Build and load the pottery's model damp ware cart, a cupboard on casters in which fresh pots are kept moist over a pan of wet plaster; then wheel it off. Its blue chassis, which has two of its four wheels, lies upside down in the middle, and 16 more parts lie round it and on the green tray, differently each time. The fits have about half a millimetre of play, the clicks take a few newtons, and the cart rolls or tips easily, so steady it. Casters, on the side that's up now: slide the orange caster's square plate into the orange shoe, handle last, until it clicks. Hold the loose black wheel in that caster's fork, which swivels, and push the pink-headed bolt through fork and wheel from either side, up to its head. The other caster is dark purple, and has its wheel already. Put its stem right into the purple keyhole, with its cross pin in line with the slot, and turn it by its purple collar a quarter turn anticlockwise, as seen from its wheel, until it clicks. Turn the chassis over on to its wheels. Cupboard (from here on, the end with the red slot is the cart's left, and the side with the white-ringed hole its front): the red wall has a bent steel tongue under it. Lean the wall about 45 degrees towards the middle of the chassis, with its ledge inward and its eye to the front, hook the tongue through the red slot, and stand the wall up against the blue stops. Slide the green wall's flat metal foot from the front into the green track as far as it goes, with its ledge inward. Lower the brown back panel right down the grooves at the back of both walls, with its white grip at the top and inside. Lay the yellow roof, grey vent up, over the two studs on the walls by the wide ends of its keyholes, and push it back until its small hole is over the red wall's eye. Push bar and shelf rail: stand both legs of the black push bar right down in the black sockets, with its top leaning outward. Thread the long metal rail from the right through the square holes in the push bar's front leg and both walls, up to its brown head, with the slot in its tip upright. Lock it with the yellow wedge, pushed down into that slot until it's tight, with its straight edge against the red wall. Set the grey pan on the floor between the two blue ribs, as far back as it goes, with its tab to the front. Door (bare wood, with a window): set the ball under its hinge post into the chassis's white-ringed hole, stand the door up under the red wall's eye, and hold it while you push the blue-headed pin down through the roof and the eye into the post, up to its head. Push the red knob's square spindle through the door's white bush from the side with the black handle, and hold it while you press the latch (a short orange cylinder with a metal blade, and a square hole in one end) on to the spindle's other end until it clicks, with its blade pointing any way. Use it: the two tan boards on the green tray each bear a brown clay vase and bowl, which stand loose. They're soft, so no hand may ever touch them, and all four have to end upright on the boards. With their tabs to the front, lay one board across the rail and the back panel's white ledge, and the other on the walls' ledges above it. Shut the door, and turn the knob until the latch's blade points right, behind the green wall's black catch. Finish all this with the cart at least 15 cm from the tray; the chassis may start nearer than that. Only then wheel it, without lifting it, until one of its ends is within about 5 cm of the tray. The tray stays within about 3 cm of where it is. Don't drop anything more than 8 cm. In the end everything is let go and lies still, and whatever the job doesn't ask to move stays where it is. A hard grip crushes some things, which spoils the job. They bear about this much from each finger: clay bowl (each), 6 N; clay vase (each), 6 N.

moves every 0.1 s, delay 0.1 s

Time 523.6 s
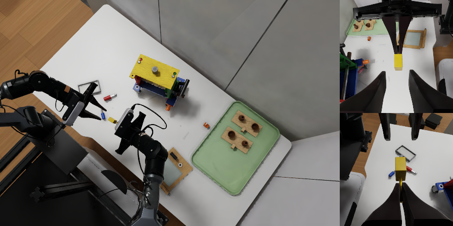C578 R451734290437560549553486584003 L438725297572561466447516416032

hold
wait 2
L506505497
L511510495500501501500
L510510496
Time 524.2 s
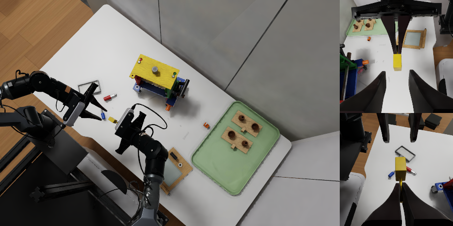C578 R451734290437560550553486584003 L439726296571561466447516417032

L509510496
L509508495
L509508494
L507509495
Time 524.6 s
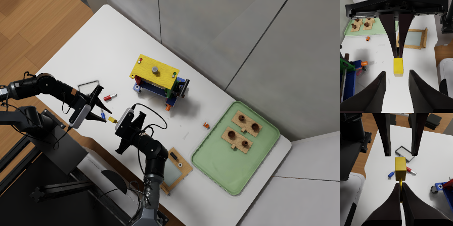C578 R451733290437560550553486584003 L442728295571562466447516417032

L504507496
L503508496
L504508496
L504509496
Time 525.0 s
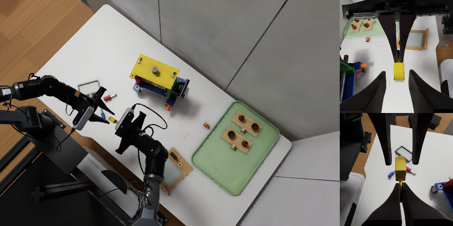C578 R451733290437560550553486584003 L444729294571562467447516417032

L504508496
L501506497499500500468
L500504498499500500468
L498503498499500500482
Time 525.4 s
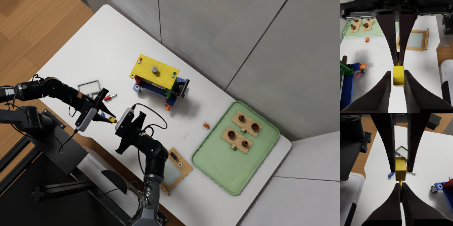C578 R451733290437560550553486584003 L446731293571562466447516417016

L498503499500500501487
L499503499500500501487
L499503499499500501487
L498503499
L498503500
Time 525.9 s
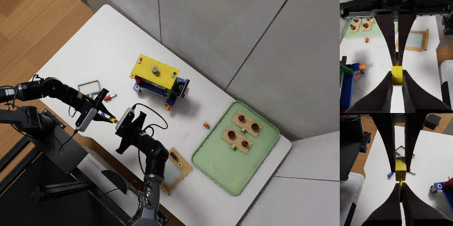C578 R451733290437560550553486584003 L446731293571562466447516417013

L498503500
L498503499
L499503499
L499503499
L498503499
L498503500
L498503500
L498503499
L498503499
L498503500
L498503500
L499503500
L499503499
L498503499
L498503500
L498503500
L498503499
L499503499
L499503500
L498503500
L498503500
L498503499
L498503499
R500500500500500500516 L498503499
R500500500500500500516 L498503500
R500500500500500500511 L498503499
L499503500
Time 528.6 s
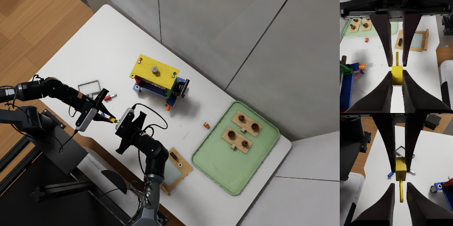C578 R451733290437560550553486584017 L446731293571562466447516417013

L499503500
L498503499
L498502499
L498502499
L498502500
L498502500
L498502499
L498502499
L498502499
L498502499
L498502499
L498502500
L498502500
hold
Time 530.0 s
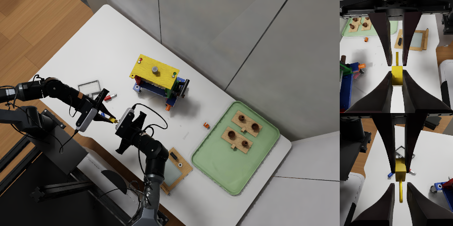C578 R451733290437560550553486584018 L446732293571562466447515417013

hold
hold
hold
hold
hold
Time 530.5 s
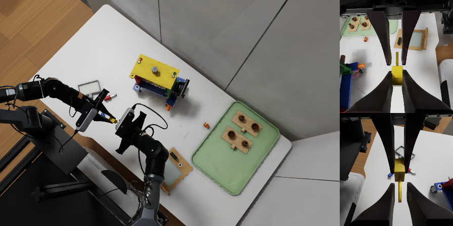C578 R451733290437560550553486584018 L446732293570562466446515417013

hold
R505495496 L495495506497497501490
R510490493 L489491512494494503490
R511491491498500500500 L490492514489489506490
R511494491495500499500 L493495513486487508490
R508499492494500498515 L498498514485485509490
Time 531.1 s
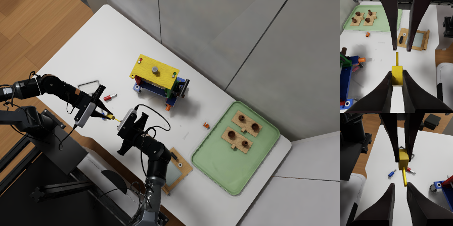C578 R453731288437560549554488583018 L444731296571562467454506412013

R506502493494501498515 L500499515484485509490
R503504496494501498508 L500501515484484510490
R501505498494501498500 L501503514484484510490
R500506499494501498500 L501503514484484510490
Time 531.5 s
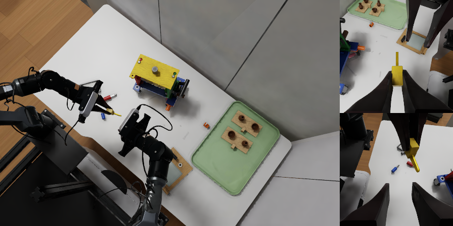C578 R455732287438563546555493583032 L443731300571563468468488406013

R499507499494501498500 L501503515484485510490
R499508499495500498500 L501503515483485510490
R499508500495500498500 L501503515483484510490
R499509500495500498500 L500503514484484510490
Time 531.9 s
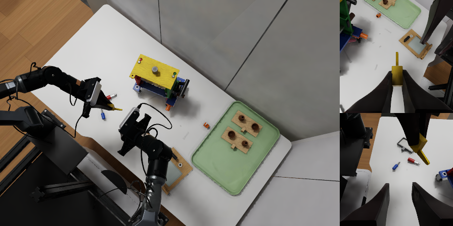C578 R455733287440566544557498582032 L443732305569565470491466406013

R499508500495500498500 L500504515484484510490
R499509500495500498500 L500504515484484509490
R499509500495501498500 L500504515484484509490
R498511501494501498500 L500504515484484509490
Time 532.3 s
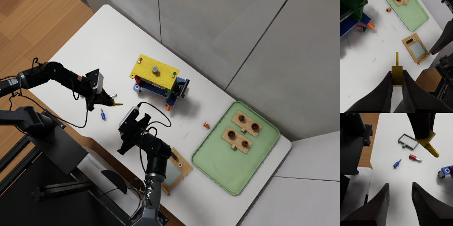C578 R455734287441569542558501581032 L443734310568567470513449415013

R498512502494501497500 L500503514484484509490
R498513503493502496500 L499504515484484509490
R498514504492503496500 L499504515484484509490
R498517505491504495500 L499504515484484509490
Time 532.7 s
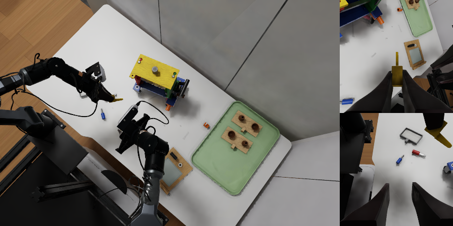C578 R453738287442573537560507580032 L443735314567568471534437430013

R497519506490505495500 L499504515484484509490
R496521508490506494500 L499504514484484509490
R496522509490507493500 L498505515484483509490
R495523510490508493500 L498505515485483509490
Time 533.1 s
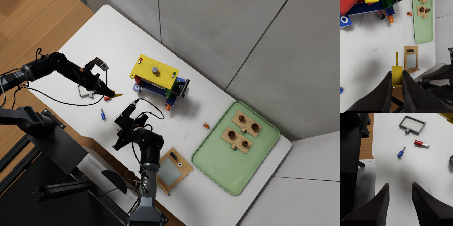C578 R451743288447579531564514575032 L443737319566569471552430452014

R494524511490508492500 L498505515485484508490
R493524512491509492500 L498504515484484508490
R492524512492509492500 L498504515484484508490
R490524513493510491500 L499504515484483508490
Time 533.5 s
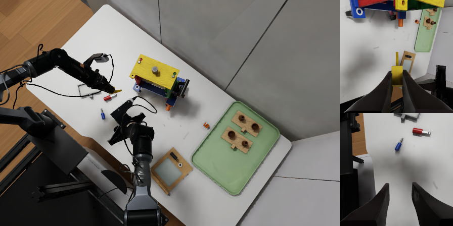C578 R449751291455586525572518567032 L442739324566570472566429476014

R489525514494510491500 L499505515484484508490
R487525515496510491500 L499505515484484508490
R486525516497510491500 L499505516484484508490
R483524516498510491500 L499505516484483508490
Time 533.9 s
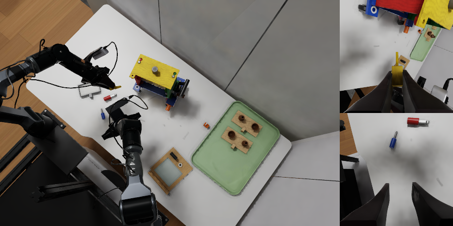C578 R444759294466592521581517557032 L442740329565570472574433503014

R482523517499510491500 L499506516484483508490
R480522517501510492500 L499506516484484508490
R479522517502510492500 L499506516484484508490
R477521516503509493500 L500506517484484508490
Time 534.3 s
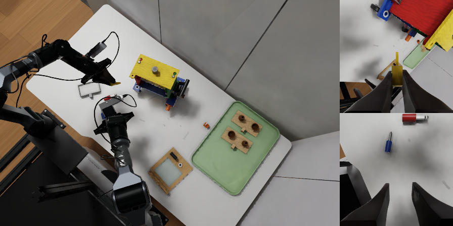C578 R437767298476595521588512547032 L442742334565570472576442530014

R476521516504508494500 L500507517484484508490
R476519514505507495500 L501507517484484508490
R477517514505506496500 L501508517484483508490
R479515512505505497500 L502508517484483508490
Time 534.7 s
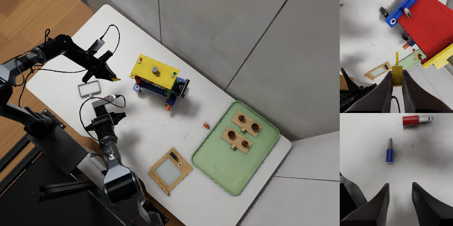C578 R430774301485596524592505538032 L442745339565571472572456554014

R480514512505504498500 L503509518483483508490
R483514511505503499500 L505511519483484508490
R485513510505502499500 L507512520483484508490
R489511509504501499500 L511514520484484507490
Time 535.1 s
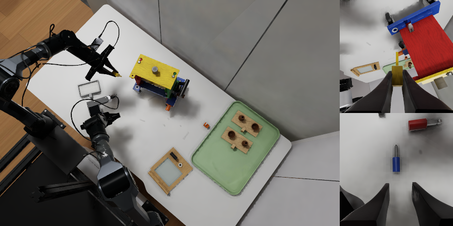C578 R424780303488596527595502532032 L444748345565571472562473574014

R492508508504500499500 L514514519485485507490
R495505507503499499500 L512511514489489505490
R497503507503498499500 L512509512492491504490
R497502506503498500500 L512508511495494502490
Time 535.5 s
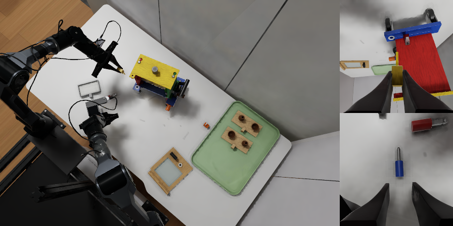C578 R422783304490595528595501530032 L447753351564571470551491586014

R498501506503498500500 L512507510496495502490
R498501505503498500500 L512506508497495501490
R499501505503498499500 L511504506498496501490
R499502504 L511504505499497501490
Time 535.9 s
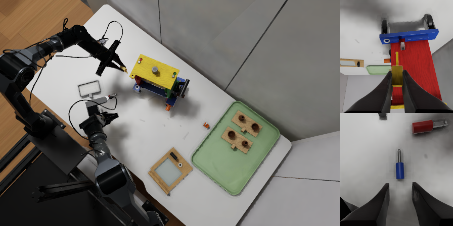C578 R422783305489595529595502531032 L450756353564571470546496589014

R499502504 L511503505499497501490
R499502504 L510504505498497501490
R499502504 L509503505499497501490
R499501503 L507501504
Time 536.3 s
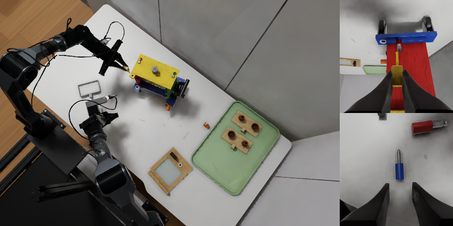C578 R422784305490595529595501531032 L452758355564571470543499590014

R499500504 L505499502
R499500504 L504499501
R499500503 L504499501
R499500503 L504499501
R499500503 L504499501
R499500503 L504499501
R499500503 L504499501
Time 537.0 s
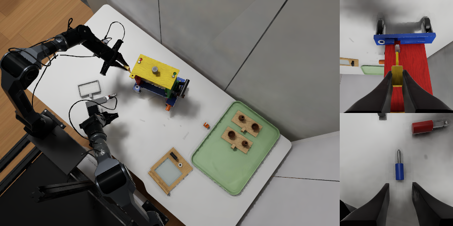C578 R422784305490595529595501531032 L452758355564571471542500591014

R499500502 L503499501
hold
hold
hold
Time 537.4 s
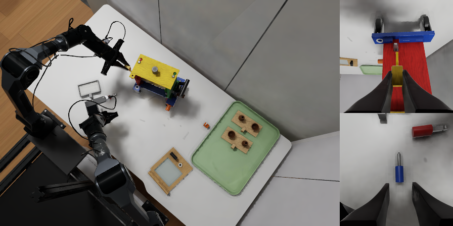C578 R421783306489594531595500532032 L453758355564571471542499591014

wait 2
R500510502499501500500 L503502498
R499518505 L507504496
R498522507 L509505495499501500490
R498518510 L509505495
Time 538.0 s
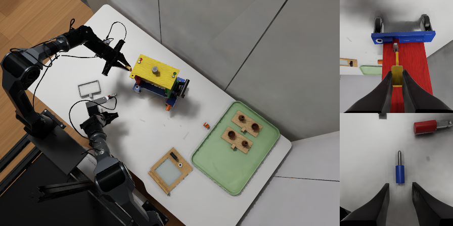C578 R421788306490595530595500532032 L455759355563572471542499591014

R498512511 L508503496
R499505510 L506501498
R499503509 L506501498
R499503508 L506501498
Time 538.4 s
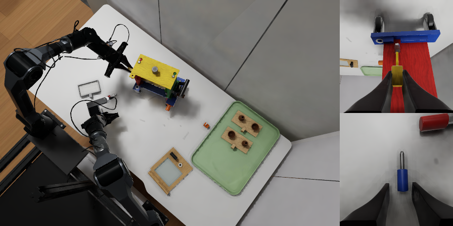C578 R420793307490595529595500533032 L457760353563572470543499590014

R499504508 L507502497
R500503508 L506502497
R501500507501501501468 L507502497
R501498506501501501468 L507503498
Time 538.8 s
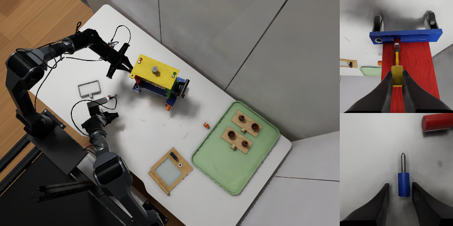C578 R420796308490595529595500533025 L458761352563572470543499590014

R501496506501501501482 L506503498
R501496505501501501486 L504501499
R501496505501501501486 L503499500
R501496505501501501486 L502499500
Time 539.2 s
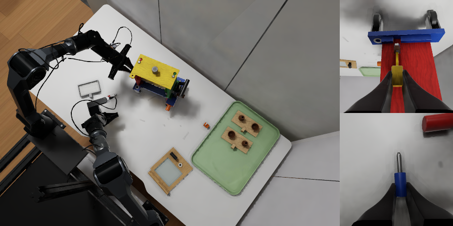C578 R420796308490595529595500533014 L460762352563572470543499590014

R501496505
R501496505
R501497504
R500497503
R499498501
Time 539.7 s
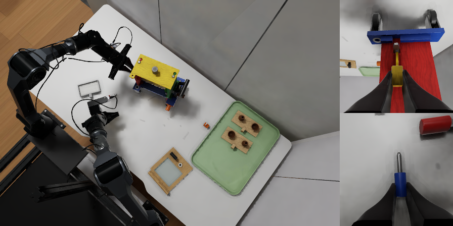C578 R420795309490595530595500532014 L460762352563572470543499590014

R499498501
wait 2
L500501499
L501501498
L501503498
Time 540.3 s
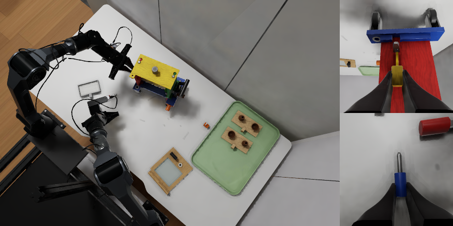C578 R420795309490595530595500532014 L460762352564571471543499591014

L500505499
L500506499
L499507498
L499509498
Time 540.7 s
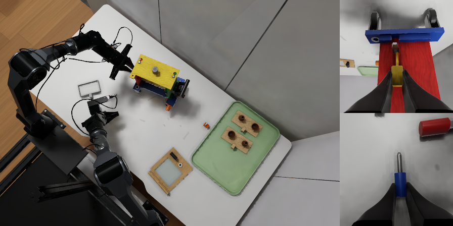C578 R420795309490595530595500532014 L461763352564571471542499591014

L499510498
L498512498
L498514498
L497516497
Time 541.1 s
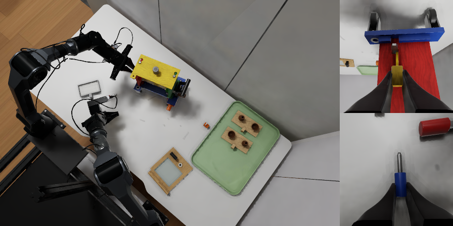C578 R420795309490595530595500532014 L462763352565570471542499591014

L496518498
L495520498
L494522499500500503490
L493525499500500504490
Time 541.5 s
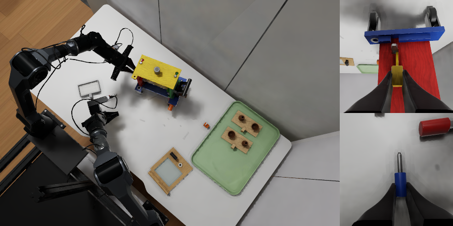C578 R420795309490595530595500532014 L463763351566569470542498591014

L500500500500500500490
L500500500
L499503500
L498503501
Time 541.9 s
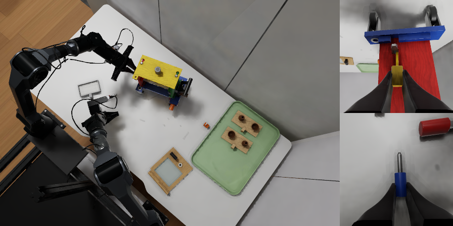C578 R420795309490595530595500532014 L463763351567568470542498591014

L498503501
L498503501
L498504501
L498503501
L498502500501499502490
L498502500501498503490
L498501499501498503490
L497501498501498504490
